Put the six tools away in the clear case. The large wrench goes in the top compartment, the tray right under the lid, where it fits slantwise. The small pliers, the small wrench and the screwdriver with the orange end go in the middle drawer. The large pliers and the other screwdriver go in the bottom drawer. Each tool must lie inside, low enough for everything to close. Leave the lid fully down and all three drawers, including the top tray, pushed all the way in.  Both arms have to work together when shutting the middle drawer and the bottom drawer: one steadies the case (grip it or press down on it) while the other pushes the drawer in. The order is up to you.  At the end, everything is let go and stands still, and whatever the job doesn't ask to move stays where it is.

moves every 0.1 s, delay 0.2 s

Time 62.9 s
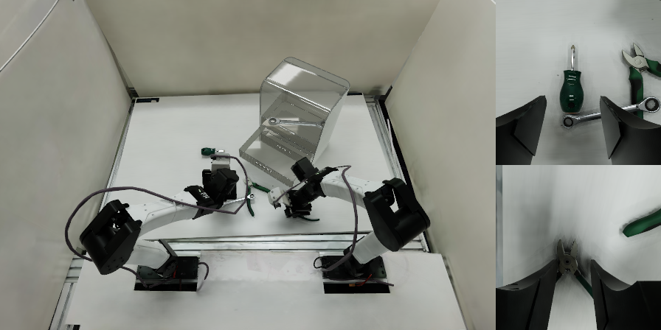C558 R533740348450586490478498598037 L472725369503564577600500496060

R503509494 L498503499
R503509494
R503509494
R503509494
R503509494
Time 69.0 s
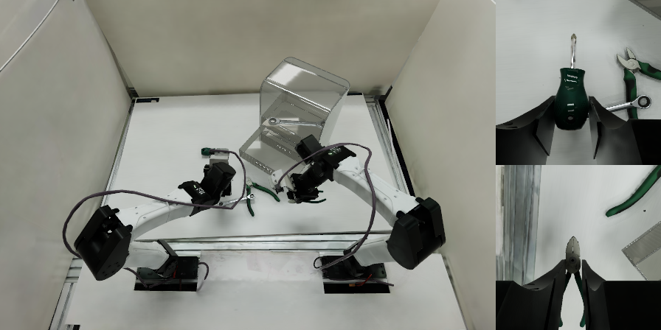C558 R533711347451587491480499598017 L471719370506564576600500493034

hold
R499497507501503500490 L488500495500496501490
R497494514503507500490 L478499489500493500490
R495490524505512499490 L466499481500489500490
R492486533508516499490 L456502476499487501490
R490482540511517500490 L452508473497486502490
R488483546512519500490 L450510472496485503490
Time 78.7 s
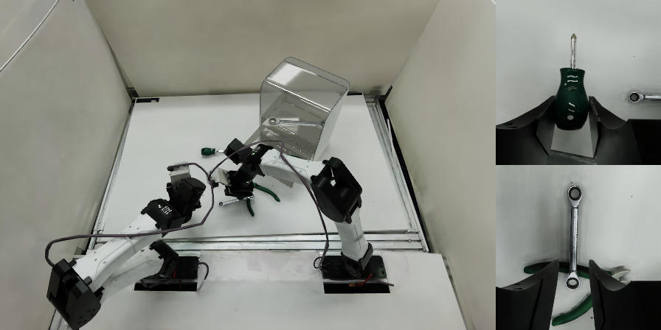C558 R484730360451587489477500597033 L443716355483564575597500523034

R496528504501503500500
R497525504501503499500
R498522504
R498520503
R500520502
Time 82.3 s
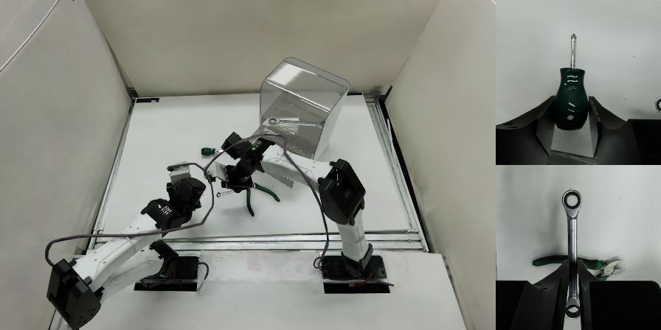C558 R483719360450586492480498598009 L443716355483564575597500523034

R500506500
R500506500
R500505500
R500506500
R500506500
R506500504501504499492
R512494509503508500492
R524484517506514501492
R533475523509519502492
R539465531512523504492
R539459538514524506492
R531466532513520505492
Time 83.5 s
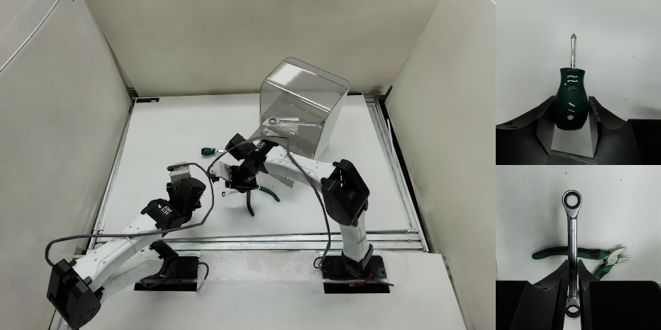C558 R492716364452588503495493600009 L443716355483564575597500523034

R532475531511519504492
R534482530511519503492
R533484529510518503492
R536481533511519503492
R535479536512519504492
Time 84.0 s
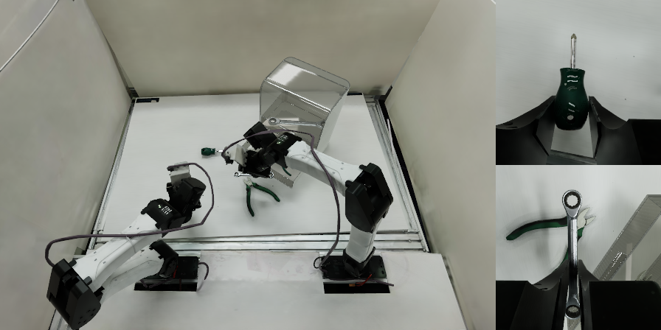C558 R502711373453586521514484598009 L443716355483564575597500523034

R534481534512519504492
R537484535512519504492
R538484536512519504492
R537484537513518504492
R538488539513519504492
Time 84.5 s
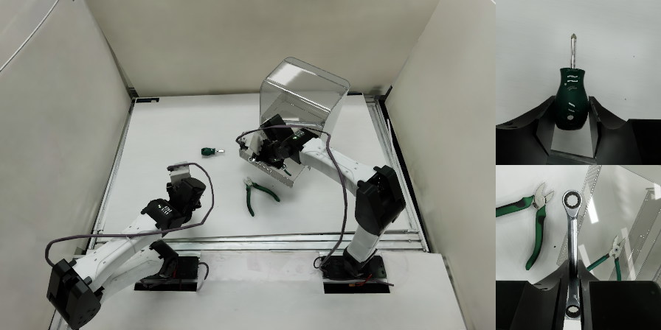C558 R514708384458583537533477591009 L443716355483564575597500523034

R538492539513518504492
R536494537513517504492
R529505532512514504492
R522516527511510504492
R513513519509507503492
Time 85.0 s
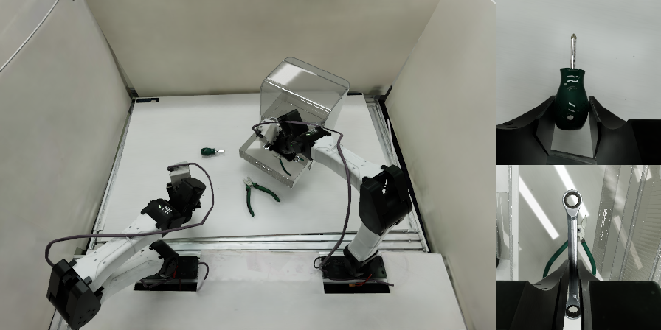C558 R527710396465579551550470581009 L443716355483564575597500523034

R508514516508505503492
R505516517508504503492
R505520515506503502492
R507522512504503501492
R506512511504503501492
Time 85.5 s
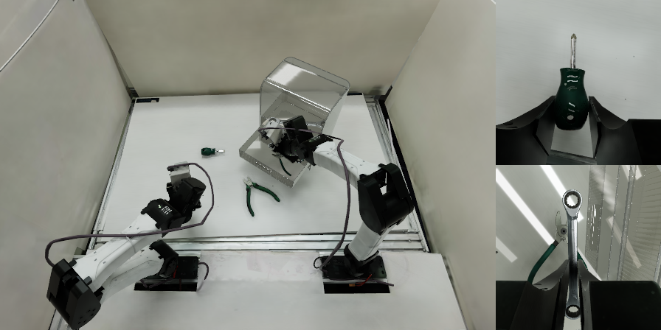C558 R529718398466576555553467578009 L443716355483564575597500523034

R505503511505503502492
R505498510505503502518
R505499508504502501518
R506500507503502501516
R507501505503503501500
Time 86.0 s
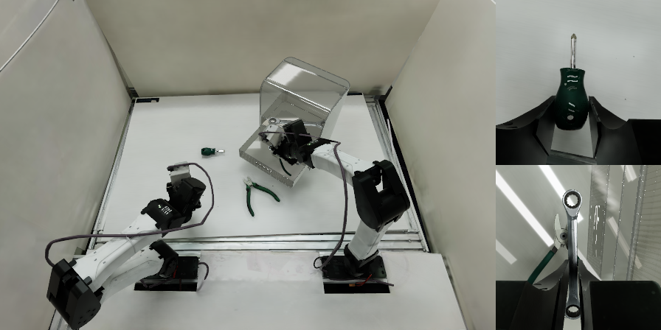C558 R529721400465575557554467577025 L443716355483564575597500523034

R506502504502502500500
R504502501
R503501499
R503492498
R502484497
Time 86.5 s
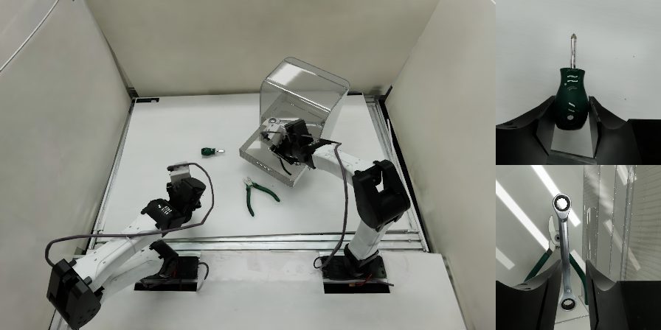C558 R530721401465573559555465576026 L443716355483564575597500523034

R501467495
R500450493
R498442494
R495440495
R496458493
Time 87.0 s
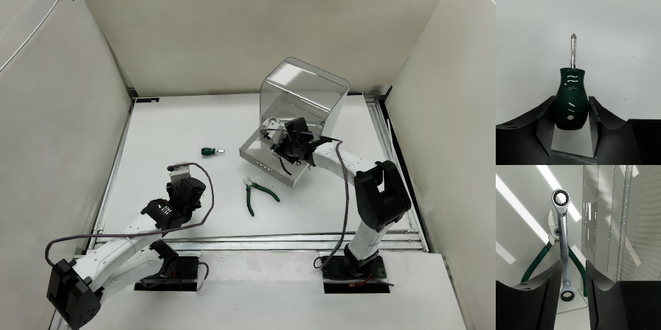C558 R531712401467574559556465575026 L443716355483564575597500523034

R496476491
R497486492
R496486494
R495484496
R494483497
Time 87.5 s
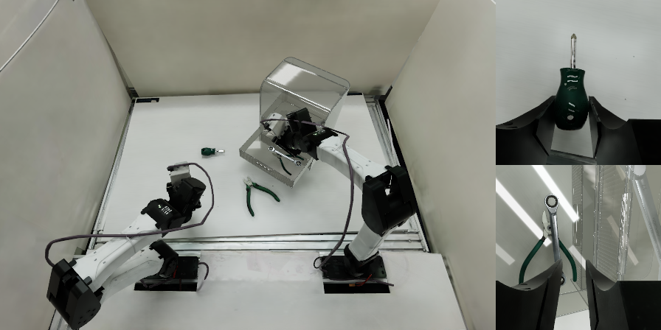C558 R532708400468575558556465575026 L443716355483564575597500523034

R495483499
R495485499502500502500
R497491499
R499497499
hold
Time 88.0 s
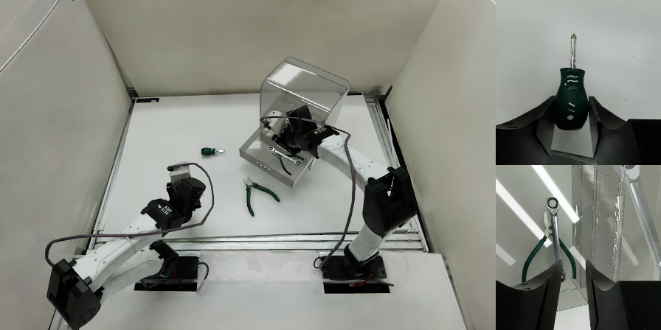C558 R530704400467574559556465575026 L443716355483564575597500523034

R500503500
R500502501
R500502501
R500502501
R500502501
R500502501
R500502501
R500502501
R500502501
R505492496501503501500 L508497507500503501490
R510482491503506502500 L517494514499506502490
R515471484504510504500 L527490523500509504490
R520461478505513505500 L534488529500512504490
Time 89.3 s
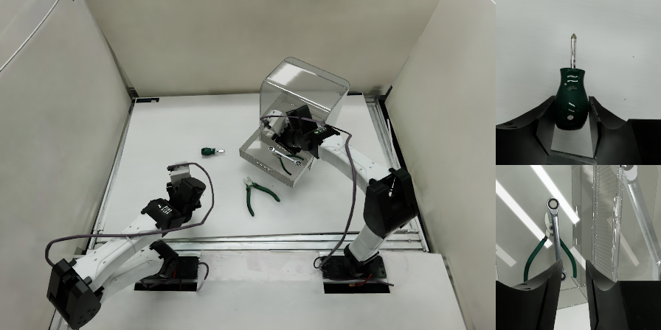C558 R531703400468573560558465574026 L444715357483564575598500522034

R522461474504515505500 L536488530500513504490
R523468472502515504494 L536486530501513504490
R524474473500516504494 L538484531501514503490
R525474473500516504495 L540486531501515504490
R519482480500513503500 L529492521500511503490
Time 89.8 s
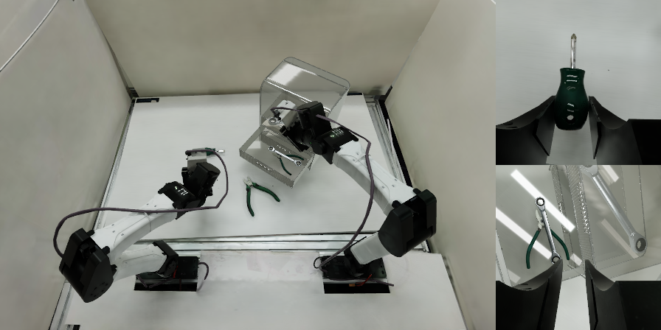C558 R538685392473564572572464559021 L457711369488564576599508509034

R518476481501513503500 L529492520500512503490
R518471481502513504500 L530491521500512503490
R521465479503515504500 L535489527499514504490
R518472483503512503500 L529492520500511503490
R519471483504513503494 L529493520500512503490
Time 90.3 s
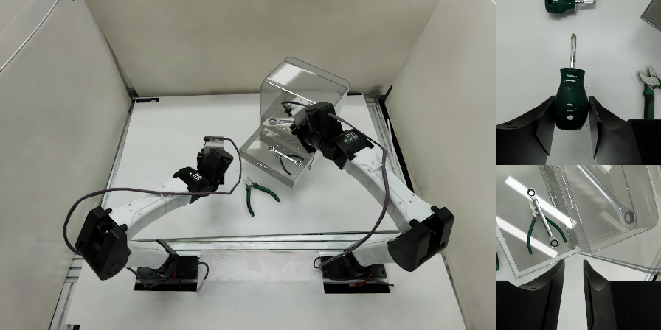C558 R543676386481562576581466548020 L466707378493564577599513499034

R521473484503514503494 L530493520499512504490
R523470483503516504495 L536491527499514504490
R524467486504517505500 L540493530499514504490
R525468490505518505500 L539496528499515505490
R525473494504518505500 L538498528499514505490
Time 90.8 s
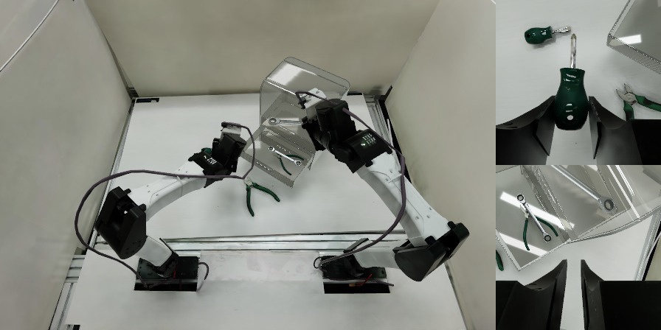C558 R550662381491555583590469530015 L479704389499564577597518486034

R524479502503518505495 L539500529499514505490
R524482508503519505495 L539501530499514504490
R523486514503519504500 L538503529499513504490
R523492525503520504500 L537509528498513504490
R523496531503521504500 L536514527498512504490
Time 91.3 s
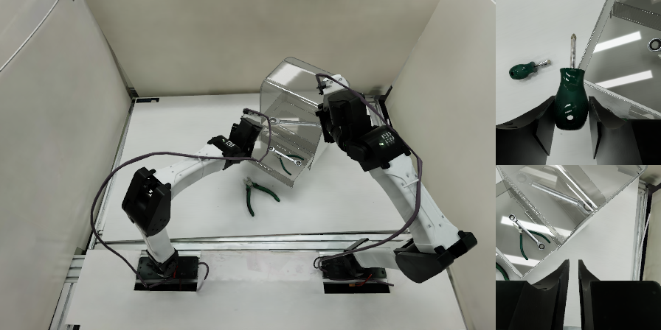C558 R556651382502548588596476511010 L493703402506564577594523474034

R521497532503519504500 L531516522498511504490
R519496538505519505500 L523524515498509503490
R518495543507519506500 L517528509498508502490
R517494546508518506500 L514528507499506501490
R517495549509518506500 L512527506500505499490
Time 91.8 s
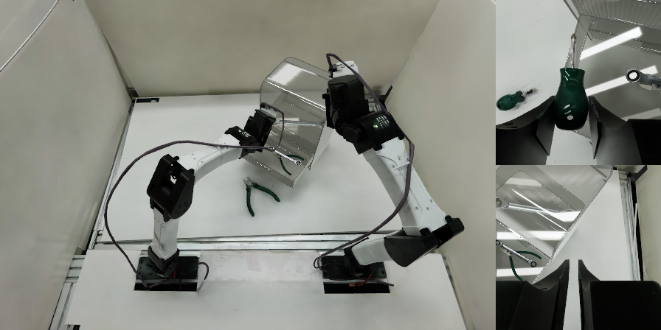C558 R562650392517547586598480492010 L501710410508566575591526467034

R517495550509518506500 L510527504500504499490
R517494549509518506500 L508527501500504499490
R518494550509519507500 L506525500500503499490
R518496549509519507500 L505523499499503499490
R519497548508519506500 L505520499499503499490
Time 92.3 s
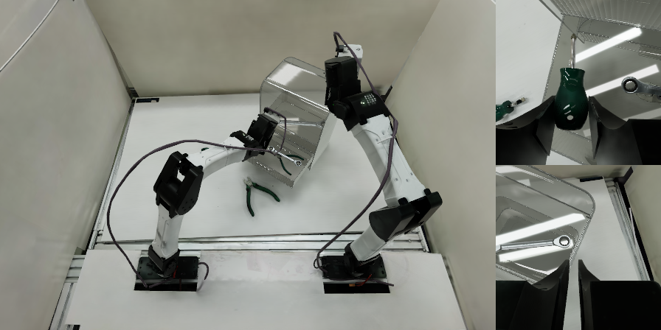C558 R567650410531543585595488472010 L503717412510565575590526465034

R519503547508519506500 L505515498499503499490
R520508546507519505500 L504513498
R518512532504516504500 L503512497
R515518519502511502500 L503511496499503500514
R512524505500507500500 L502512496498503501514
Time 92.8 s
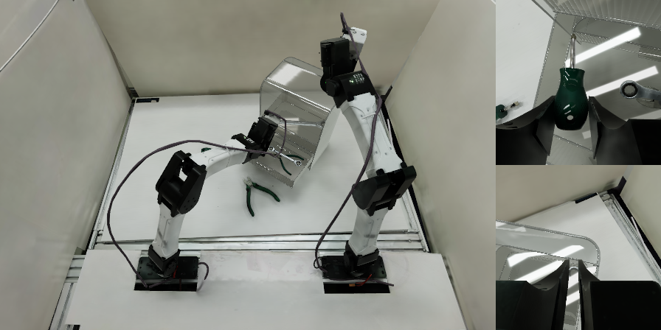C558 R570650428544537582588499453010 L504719413511564576590526466034

R510525500500505499500 L501503495498503501514
R509522499501504500500 L500494494498502501500
R508511498501503500500 L498478493
R507511498 L497463491
R507511498498502498500 L497457492
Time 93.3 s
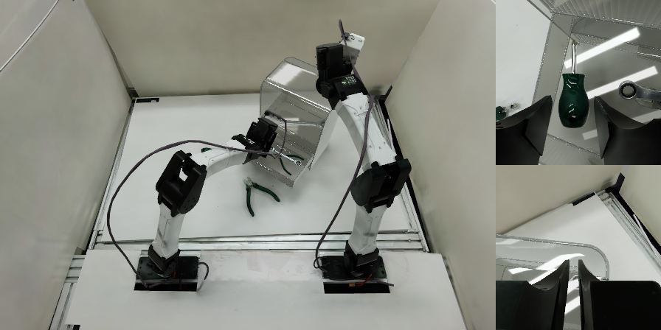C558 R572656430547536581586502449010 L504720412511565575590526464047

R507511497497502498500 L499453479503502496490
R507511497497502498500 L498455465506502493490
R507511496496501498500 L498461459507502492492
R507510496496501498500 L502468457509502489485
R506510496496501498500 L504475460512500486485
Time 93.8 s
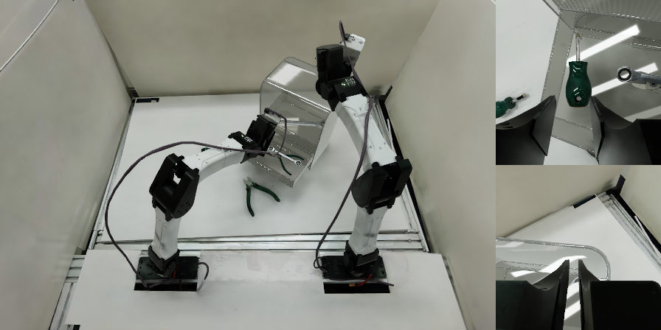C558 R572656431547535581586502449010 L503711404514565575589526461038

R504510496495501498500 L502484459512499485489
R502509497495500499500 L503485458514498483485
R501509497496500499500 L507480461515497481486
R501508497496500499500 L507479463516497479490
R501507498496500499500 L513485468516496479490
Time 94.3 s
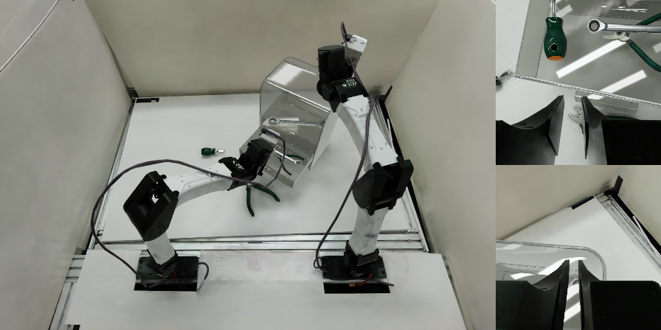C558 R573657430548535580585503448010 L504711385525556579589520458010

R501507498496500499500 L517495473516496478490
R501507498497500499500 L519500479515496479495
R500507498497500499500 L520505488513496481500
R500507498497500499500 L519506497511495483500
R500507498497500499500 L518508502509495486500
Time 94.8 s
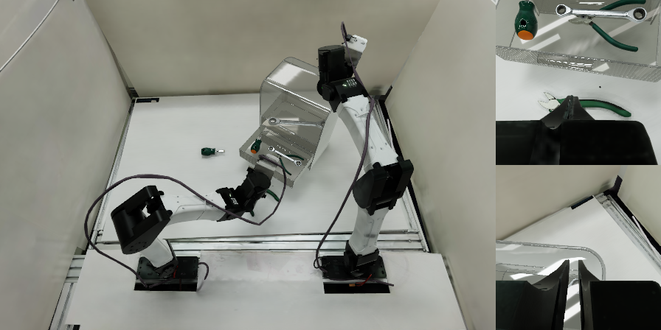C558 R573657430549535580585502447010 L510715371536537586590510458000

R500507498497500499500 L514508502507496488500
R500507498497500499500 L511503501506496489500
R500506499497499499500 L508499501505497490500
R500506499497499499500 L506499501504497492500
R499506499497499500500 L504501501503497493500
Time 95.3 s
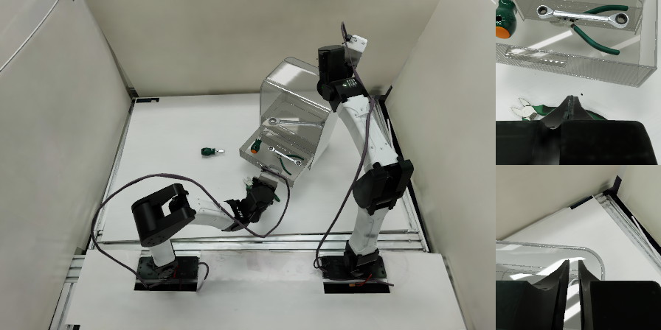C558 R573657430549535580585502447010 L515719371537528588591505460000

R499506499 L504504500502497495500
R499506499 L503506499502498496500
R499506499 L503507499501498496500
R499506499 L502506499501498496500
R499506499 L501504500501498497500
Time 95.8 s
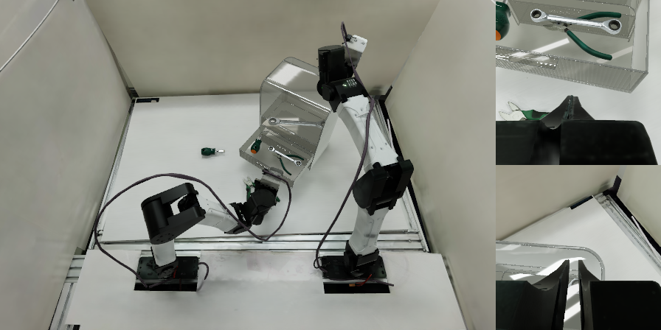C558 R573657430549535580585502447010 L518721371538524589592502460000

R499506499 L499501499501498497500
R499506499 L498500499500498498500
R499506499 L497500499
R499506499 L497501499
R499506499 L497501499
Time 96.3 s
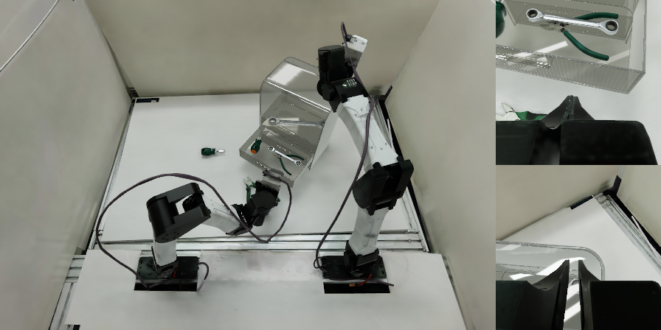C558 R573657430549535580585502447010 L519722371538523590592501460000

R499506499497499499500 L498501499
R499506499 L498501499
R499506499
R499506499
R499506499
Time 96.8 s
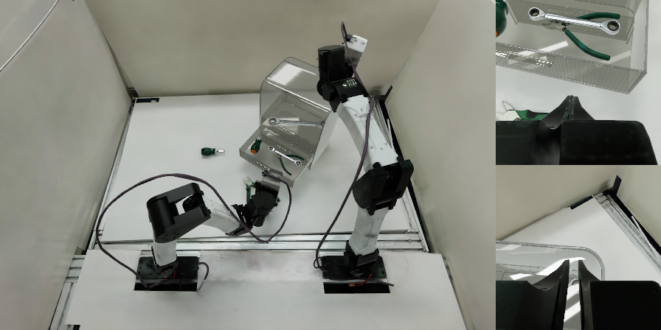C558 R573657430549535580585502447010 L518722371537522590592500462000

R499506499
R499506499
R499511499 L504500506
R499516499 L508500511
R499516499497499500500 L513499517
R499515499496499499500 L518499521
R498516500495499499500 L518500524
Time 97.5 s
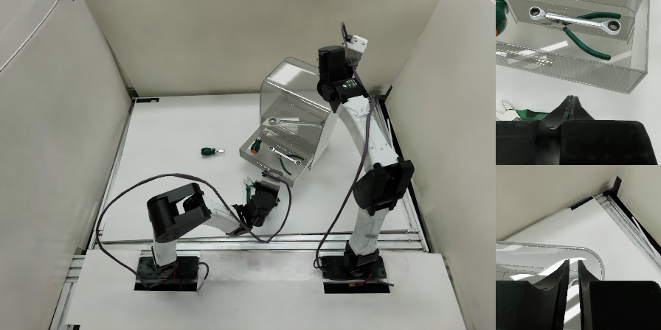C558 R574657430549533580585503447009 L520722373537522590593499463000

R498516500495499499500 L517501524
R498516500495499499500 L522501529
R498516500495499499500 L527501535500503502500
R498516500495499499500 L531500541501503502500
R498516500495499499500 L532499542501503502500
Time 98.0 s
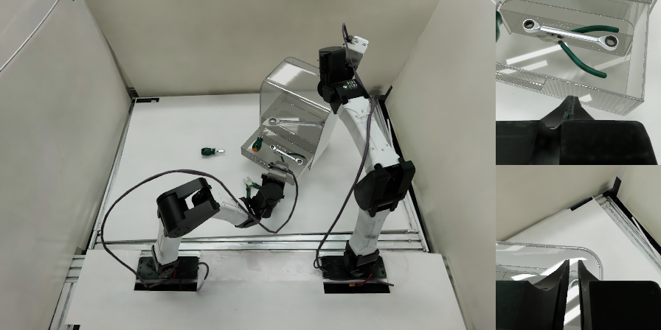C558 R574657430549533580585503447009 L526721381535522591593498464000

R498516500495499499500 L523500530500504502500
R498516500495499499500 L523500530500504502500
R498516500495499499500 L524499532500504503500
R498516500495499499500 L526499533500503503500
R498516500495499499500 L523499531500503502500
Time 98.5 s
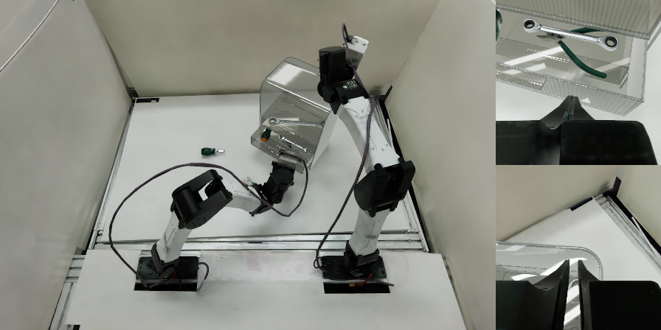C558 R574657430549533580585503447009 L535721393535521591593498465000

R498516500495499499500 L517499523500503502500
R498516500495499499500 L515499520501504502500
R498516500495499499500 L514499519501504502500
R498516500495499499500 L515499519501504502500
R498516500495499499500 L515499519500503502500
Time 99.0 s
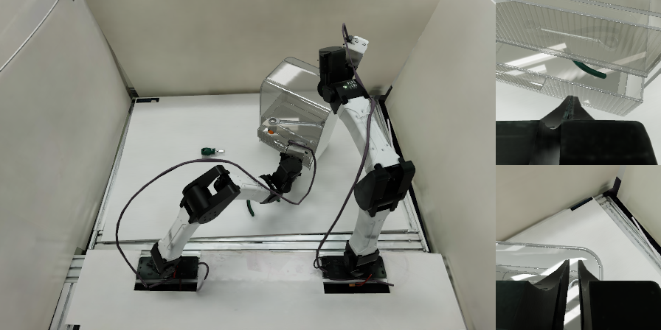C558 R574657430549533580585503447009 L541721401535521591594498465000

R498516500495499499500 L514499519500503502500
R498516500495499499500 L511499515500503502500
R498516500495499499500 L507500511501503502500
R498516500495499499500 L505500509501503501500
R498516500495499499500 L505499509501503500500
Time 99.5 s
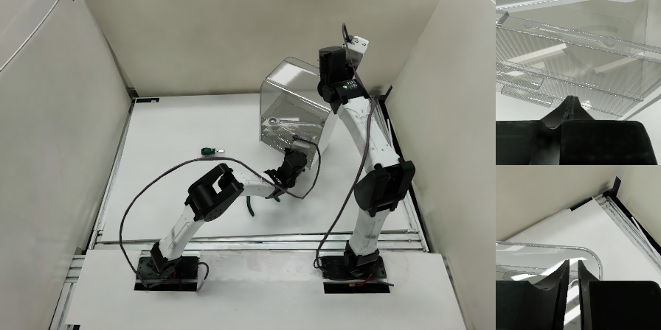C558 R574657430549533580585503447009 L544721405535523591594499465000

R498516501495499499500 L505498509501503500500
R498516501495499499500 L505497509501503499500
R498516500495499499500 L497497499502503499514
R497516500495499499500 L489497488502502498512
R497509500495499499500 L478498478496499497524
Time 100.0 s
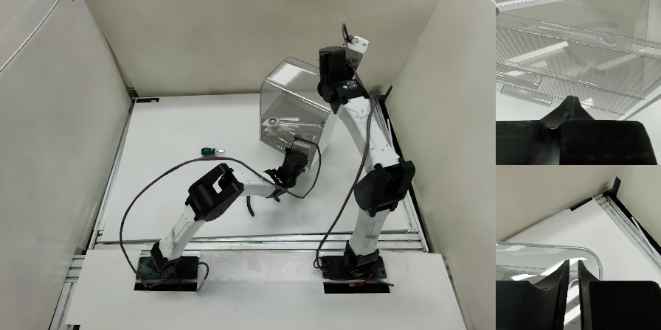C558 R574657430549533580585503447009 L544723404535524590593502463006

R497501500495499499500 L470494470490495496513
R497501500495499499500 L479478476492495493510
R496490503497498500500 L483469481490491491506
R496479504 L481478484485488493506
R495475505 L474494481479486496510
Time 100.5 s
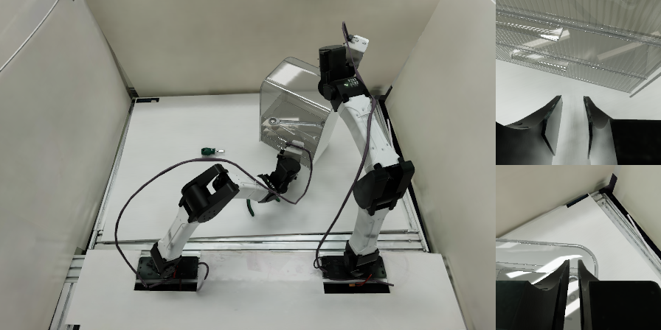C558 R575656428550538578584498446009 L536724398533533589594496467027

R495471506504498502500 L471498480476485498506
R494472508507498503500 L470495480475484497510
R494472510510498503500 L468492481475483497506
R494473512512499504500 L467493482474483497510
R493473513513499504500 L466495480473483497506
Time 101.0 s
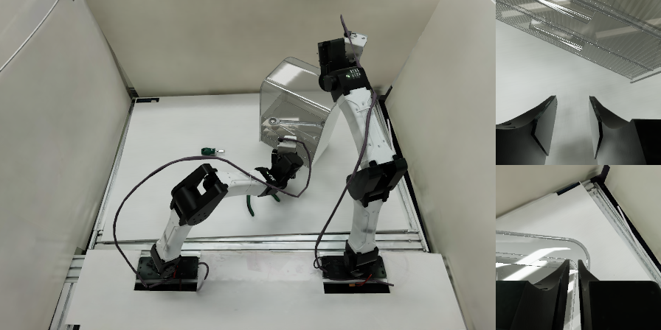C558 R575656426551544574584490447009 L530726393522553582598488482040

R493474514514499504500 L467497477473484498509
R493474515514499504500 L467497475473484498506
R493474515514499504500 L468496473473484498509
R493474515514499504500 L468496473472484498506
R494476514514499504500 L467497473472484498509
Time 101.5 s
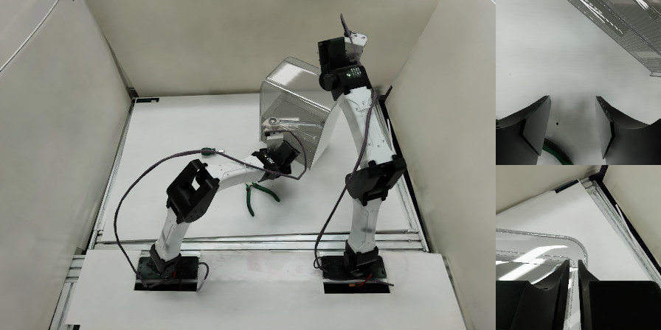C558 R575655426551545573584490447009 L521727390510575566598483504052

R494480512512499504500 L467500472471484499506
R495484511510499503500 L467503470471484500510
R496487508508499502500 L467505469470485501506
R498489505506500502500 L468509468470485502510
R499492503504500501500 L468512468470486502506
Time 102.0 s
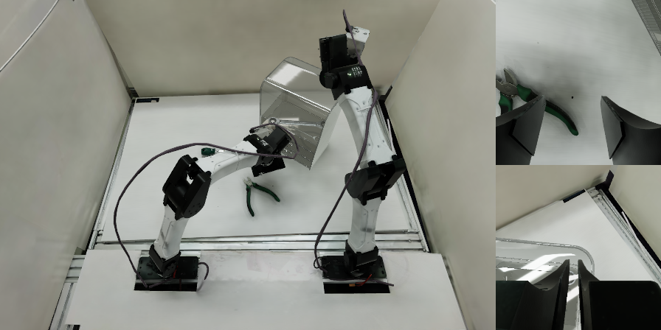C558 R574651429549540577585497447009 L512725386506590543594481527066

R500496500 L473511471475489503505
R500497499 L477508472478491503506
R501498498 L481505475482493503506
R501499498 L483503477484493502500
R501500497 L482504479485493503500
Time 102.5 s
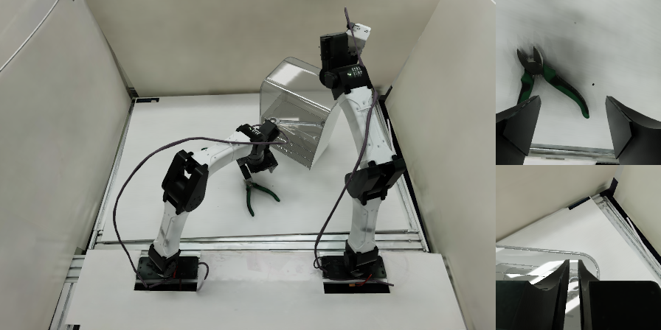C558 R574650430549537579585500447009 L505728381503598520590488543076

R500499497 L484503482486494503500
R501500497 L484504482486494503500
R501500498 L484503482486494503500
R501500498 L485503482487495503500
R501499498 L487502483490496504500
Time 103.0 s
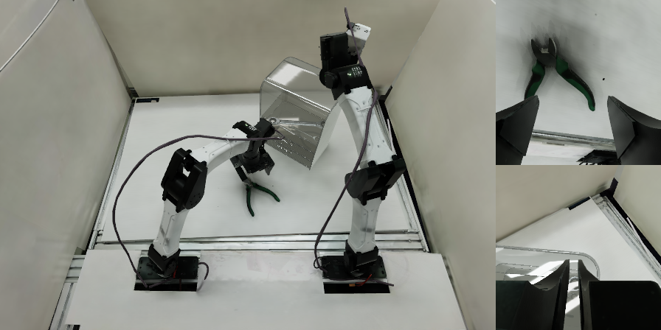C558 R574650430549537579585499447009 L502728379504599510587492548076

R501499498 L490501485492497504500
R501499498 L491501486493498504500
L492501487494498504500
L492501487494498504500
L492501489495499504500
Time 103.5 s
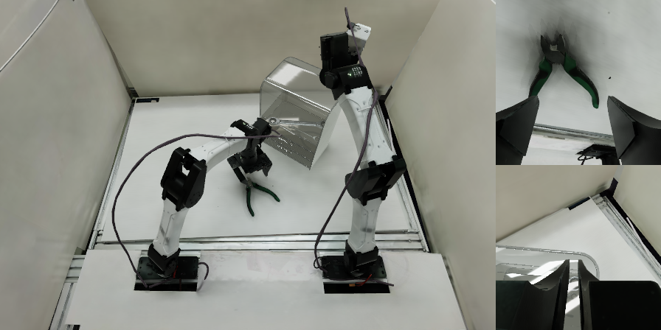C558 R574649430549537579585500447009 L500728377503600505586495551076

L494501491496499503500
R500502499 L496501495
L499501497
hold
hold
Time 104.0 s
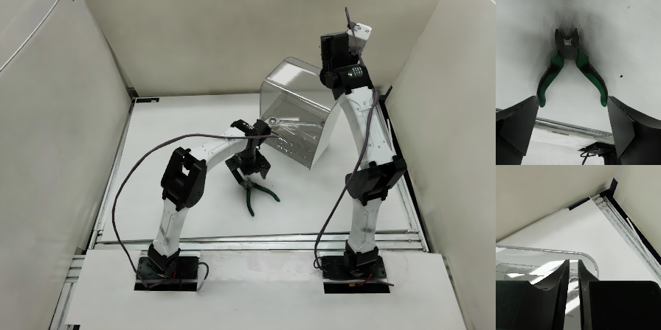C558 R574649429549537579585500447009 L499729374500600501585500552076

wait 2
L500511499
L499520498
L499521498
L500523499
L503520503
